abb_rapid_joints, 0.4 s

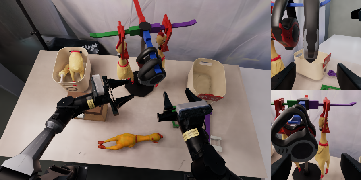R joints 58 60 -61 -66 47 70, 280 -116 435, 95 25 -21, 26 -97 1, 68. L joints -13 85 -51 71 -60 -60, 322 51 357, 42 -91 0, -91 -42 1, 61. Camera 53 10 902, 44 2 -90, 9 -100 2
T_ROB_R: MoveAbsJ [58.3,60.1,-61.1,-66.3,47.4,69.9], vmax, fine, tool0;
T_ROB_R: g_MoveTo 68.1;
T_ROB_L: MoveAbsJ [-13.2,85.3,-51.1,71.4,-59.6,-60.3], vmax, fine, tool0;
T_ROB_L: g_MoveTo 60.9;

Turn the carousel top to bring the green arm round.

T_ROB_R: MoveAbsJ [69.0,70.7,-71.4,-70.9,57.2,75.9], vmax, fine, tool0;
T_ROB_R: g_MoveTo 68.4;
T_ROB_L: MoveAbsJ [-14.2,88.7,-49.0,67.7,-60.5,-53.5], vmax, fine, tool0;
T_ROB_L: g_MoveTo 61.7;
